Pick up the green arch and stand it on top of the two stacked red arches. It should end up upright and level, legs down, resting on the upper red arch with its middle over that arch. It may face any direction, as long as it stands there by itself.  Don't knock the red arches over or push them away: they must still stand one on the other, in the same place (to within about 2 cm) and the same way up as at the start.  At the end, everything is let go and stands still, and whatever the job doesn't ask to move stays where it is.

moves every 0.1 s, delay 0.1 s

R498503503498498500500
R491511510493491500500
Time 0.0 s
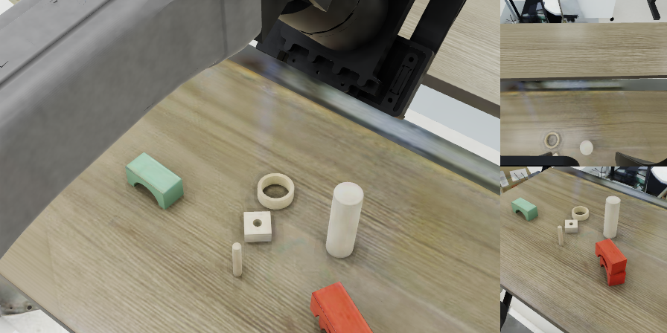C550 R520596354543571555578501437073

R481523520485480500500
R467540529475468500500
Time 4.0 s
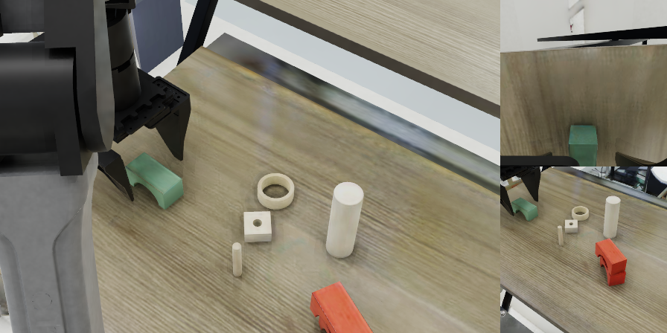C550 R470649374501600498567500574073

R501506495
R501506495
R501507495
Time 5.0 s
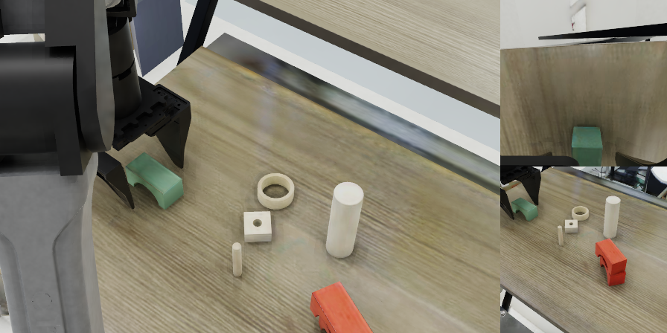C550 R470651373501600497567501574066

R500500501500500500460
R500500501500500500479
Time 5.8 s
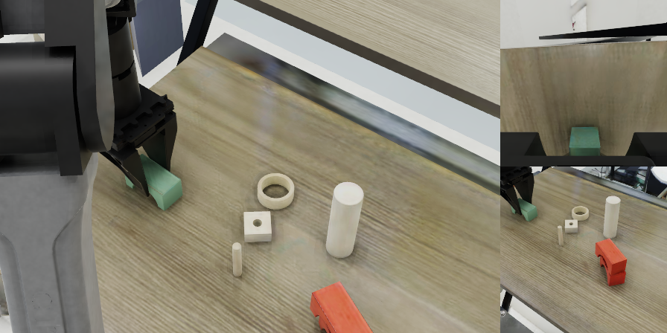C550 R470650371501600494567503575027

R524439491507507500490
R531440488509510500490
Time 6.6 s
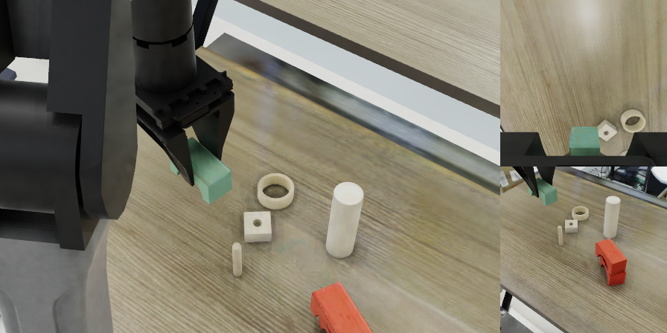C550 R486630358500600496578502563027

R533483467502507499490
R533484466502507499490
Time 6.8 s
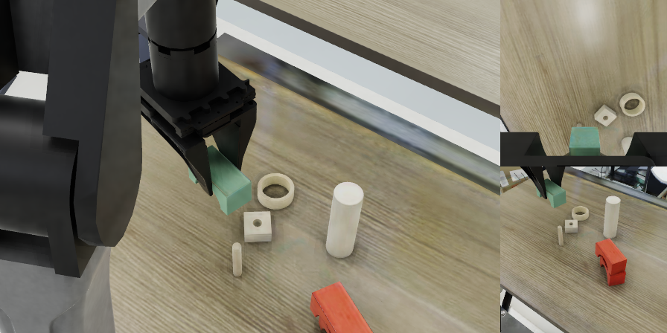C550 R491628354500600496580502560027

R533486466502506499490
R533489466502506499490
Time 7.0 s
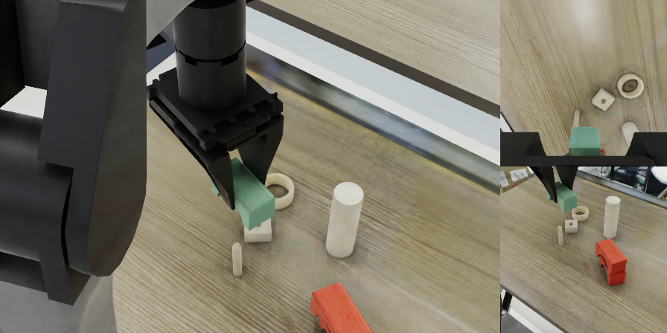C550 R496627349500600497583502556027

R533491466501506499490
R532494466501506499490
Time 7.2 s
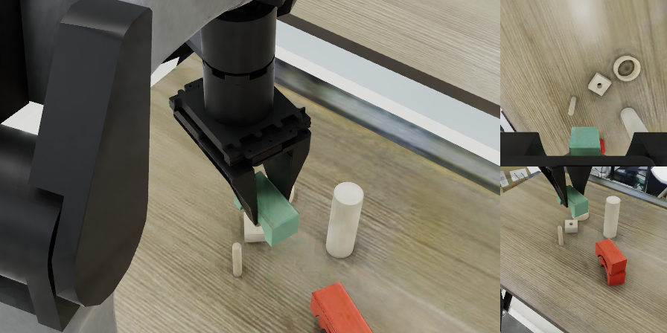C550 R501627344499600497585502552027

R530496467502505499490
R526497470502504499490
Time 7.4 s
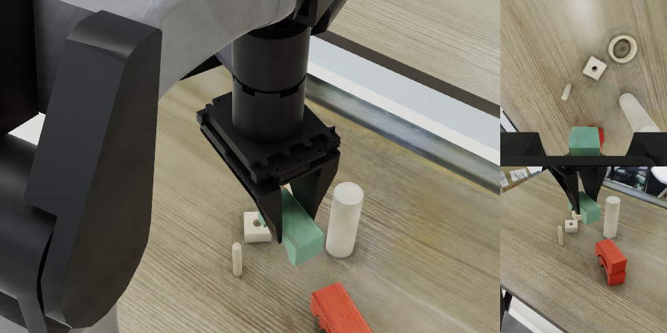C550 R506627338499600496588503548027

R521496476502503498490
R516498483503502498490
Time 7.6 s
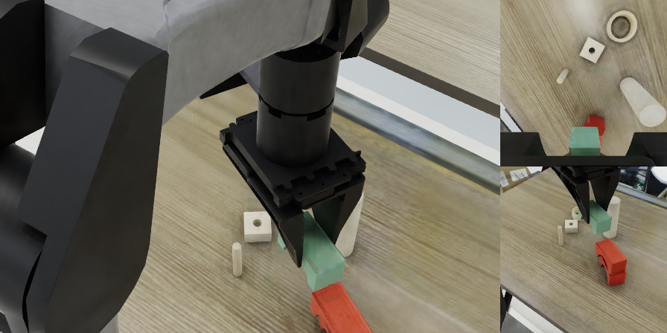C550 R510628333498600495589504545027

R513500487503503498490
R511501488502503498490
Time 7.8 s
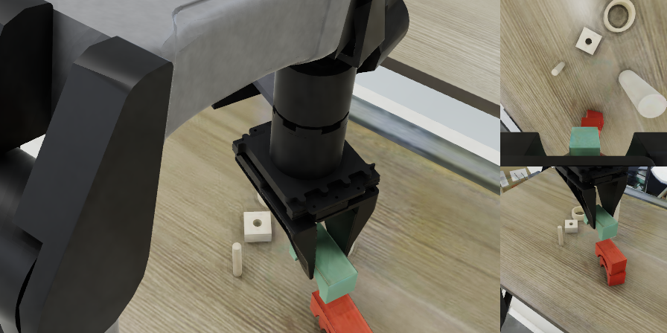C550 R512629331498600495589504544027

R510500490502503498490
R509499491502503498490
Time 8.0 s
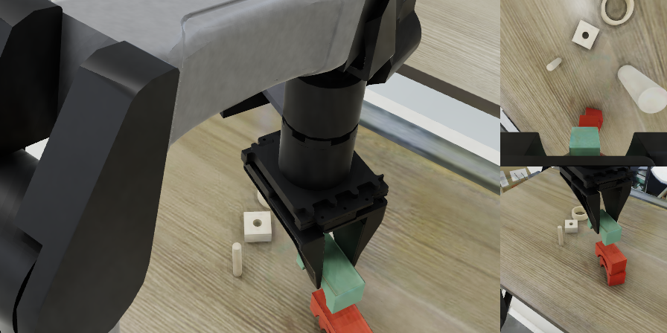C550 R514630330497600495590504543027

R508499491502503498490
R508500491502503498490
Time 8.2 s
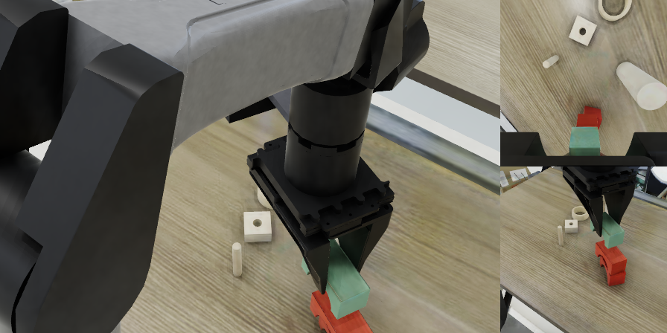C550 R515631329498600496591504542027

R507500491502503498490
R507499492502503498490
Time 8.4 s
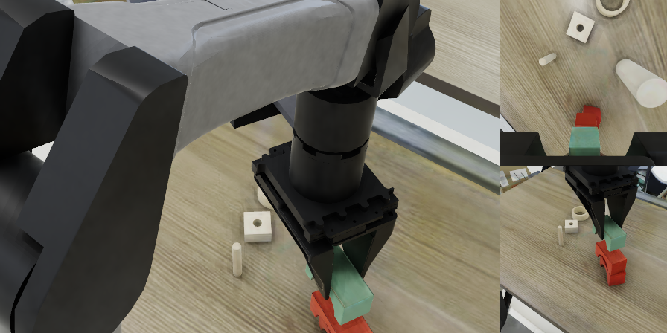C550 R516632328498600496591504541027

R505496493502502498490
R504495495502501498490
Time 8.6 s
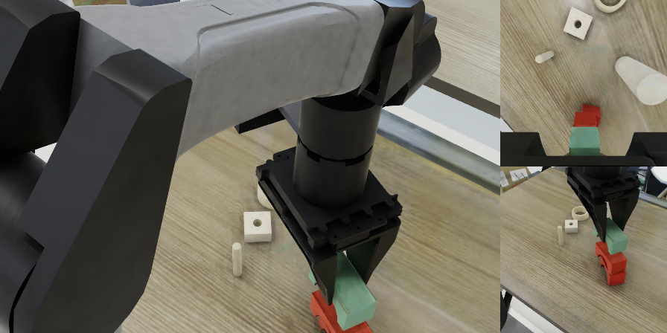C550 R516633327498600496591504540027

R503494496502501498490
R503494496502501498490
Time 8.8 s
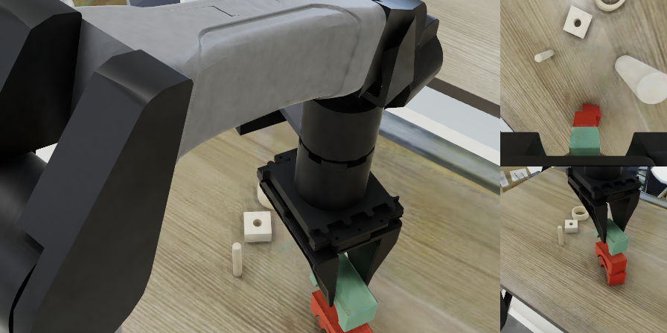C550 R516633327497600496591504541027

R503494496502502498490
R503494496502502498490
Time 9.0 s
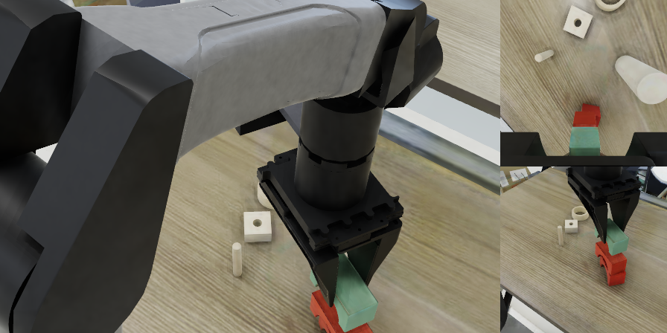C550 R516633327498600496591504541027

R502494497502501498490
R501495498
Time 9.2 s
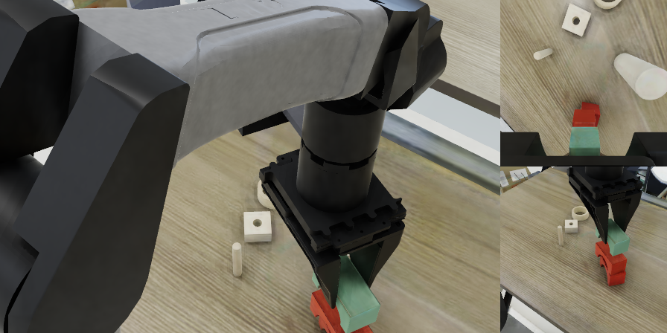C550 R517632326498600496592503540027

R501498499
hold
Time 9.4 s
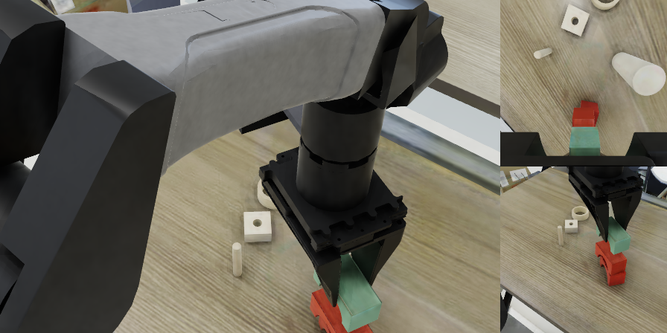C550 R517631326499600498592502540027

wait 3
R500504499
R499507499
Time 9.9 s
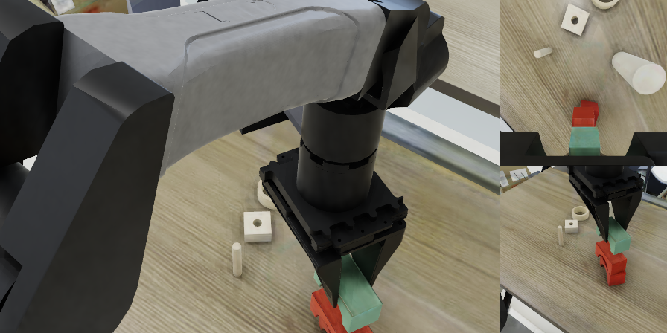C550 R517632326499600498592502540027

R498508498499499500490
R499506498
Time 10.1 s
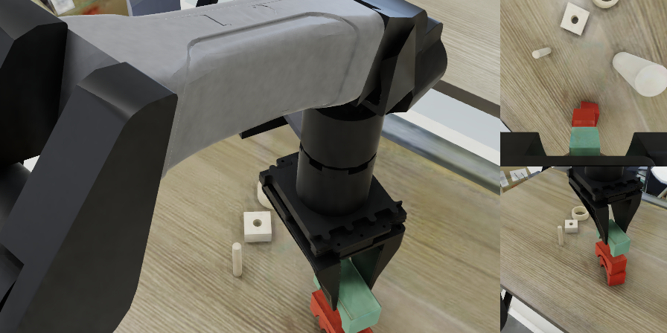C550 R517633326499600498592502540027

R499506499
R500507500
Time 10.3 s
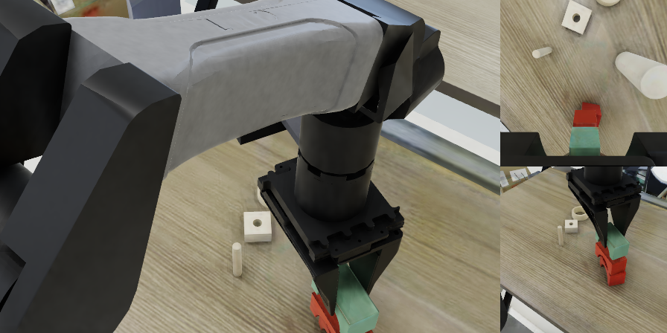C550 R517634326499600497592502540027

R499505500
R499502500
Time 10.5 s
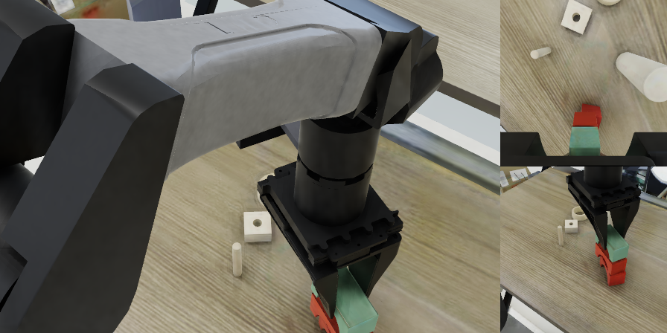C550 R517635326499600497592502540027

hold
hold
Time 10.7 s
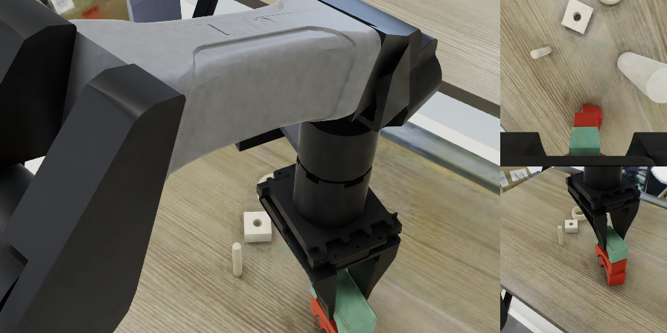C550 R516636326499600497592502540027

hold
R500501501
R500502501
R500502501500499500528
R499502500500499500528
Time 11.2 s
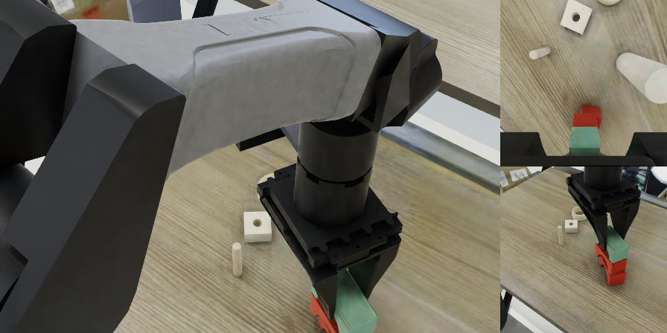C550 R517636326499600498592502540030

R499501500500499500520
hold
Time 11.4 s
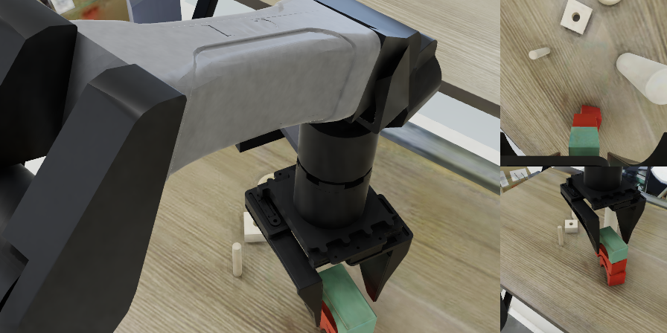C550 R517636326499600498591502540055

hold
hold
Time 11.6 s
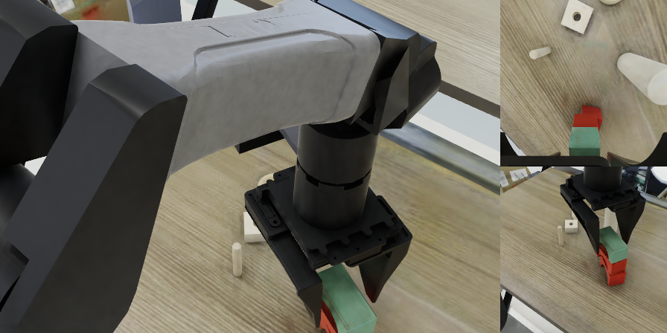C550 R517636326499600498591502541054

hold
hold
R500487500500500500520
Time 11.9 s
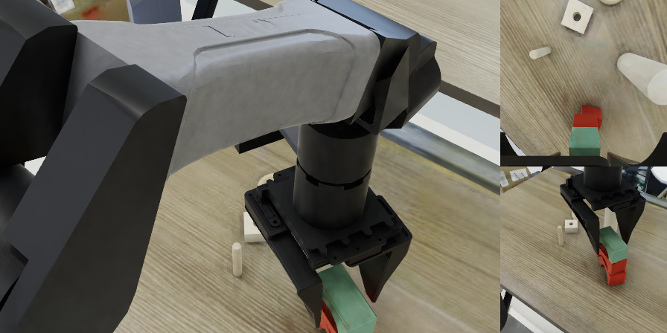C550 R517636326499600498591502541054

R500475500500500500520
R502461502501500500510
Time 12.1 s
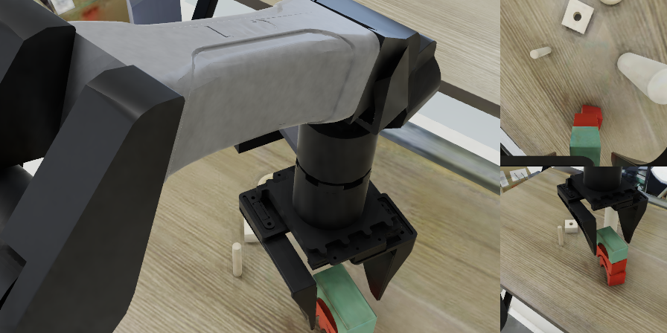C550 R516636325498600496591503541070

R507451508504500497500
R508464510504500497500
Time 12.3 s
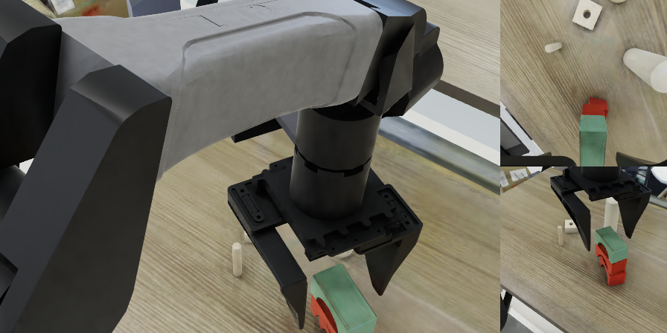C550 R515630324497600495591505541075

R506479508503500497500
R503492505
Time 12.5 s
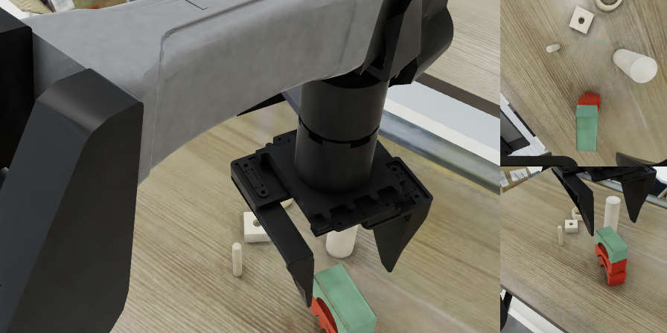C550 R516624325499600497591502541074

R502494503
R503494503
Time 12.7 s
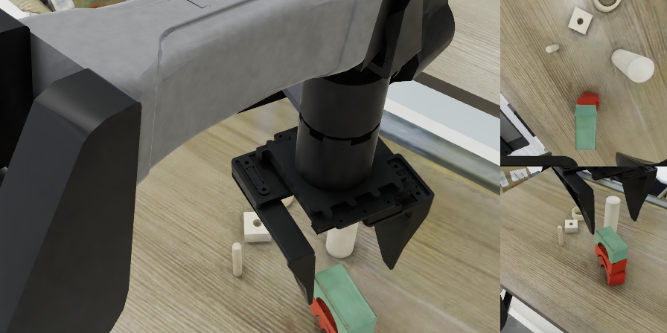C550 R516624325499600497591502541074

R503494503
R503495503
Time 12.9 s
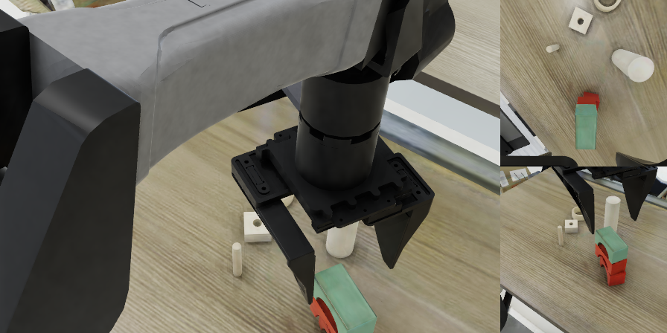C550 R516624325499600498591502541074

R502498502
hold
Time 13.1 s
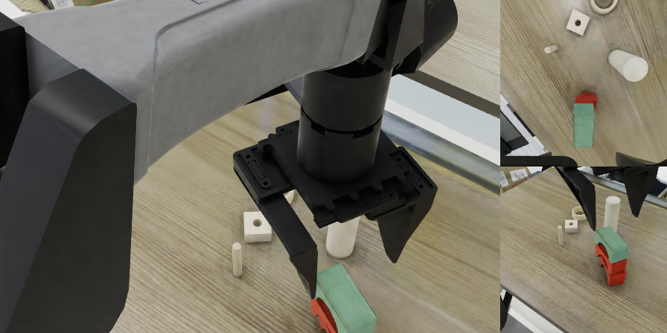C550 R517623326500600498591501541074

hold
hold
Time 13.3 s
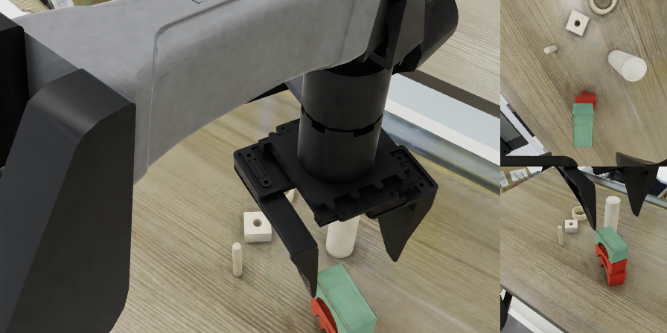C550 R517622326500600499591501541074

hold
hold
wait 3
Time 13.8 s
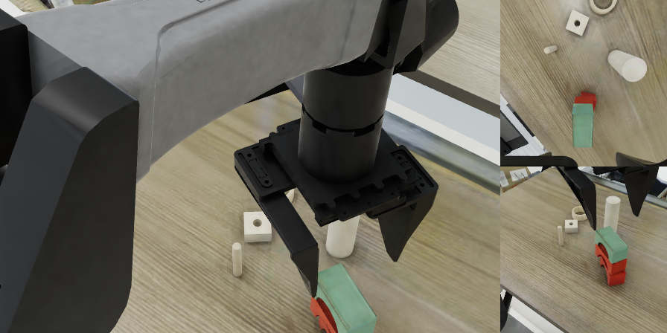C550 R517623326500600498591501541074

hold
hold
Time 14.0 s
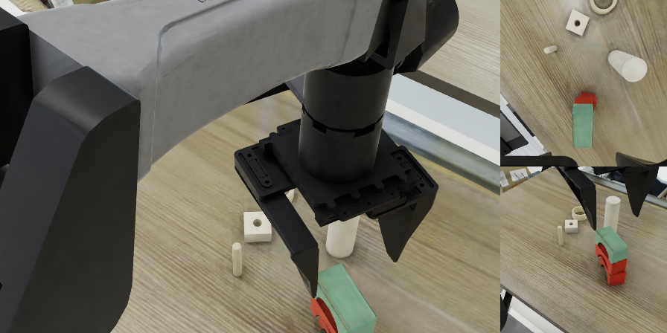C550 R517623326500600498591501541074

hold
hold
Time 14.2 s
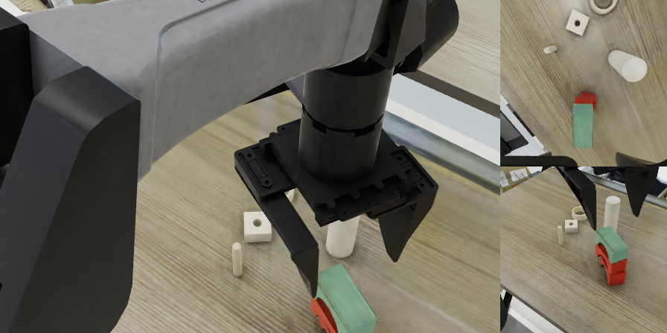C550 R517623326500600498591501541074

hold
hold
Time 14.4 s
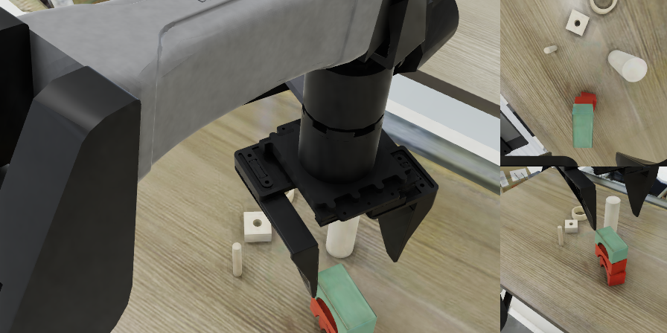C550 R517623326500600498591501541074

done
